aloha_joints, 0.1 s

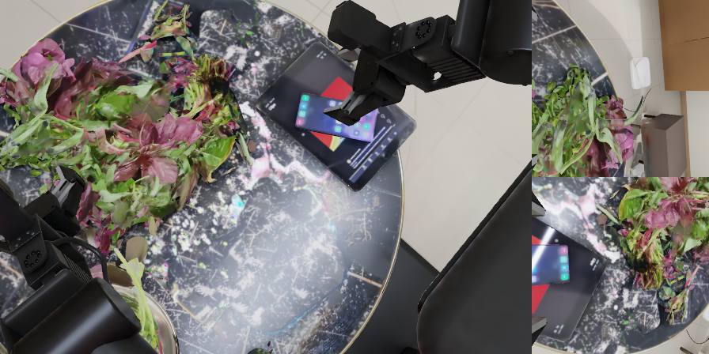R joints 16 -32 1 -141 -33 82 1, 339 -212 146, 49 26 -83, 48 -88 1, 89. L joints -7 9 -5 -101 7 51 -4, 567 218 134, 80 -13 -58, -16 -99 0, 107. Camera 200 96 898, 16 -17 -97, -73 -68 0
[-0.123, 0.155, -0.083, -1.767, 0.118, 0.895, -0.070, 1.00, 0.273, -0.564, 0.014, -2.461, -0.583, 1.428, 0.024, 0.84]

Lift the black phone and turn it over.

[-0.123, 0.155, -0.083, -1.767, 0.118, 0.895, -0.070, 1.00, 0.248, -0.600, 0.041, -2.431, -0.629, 1.417, 0.006, 0.84]
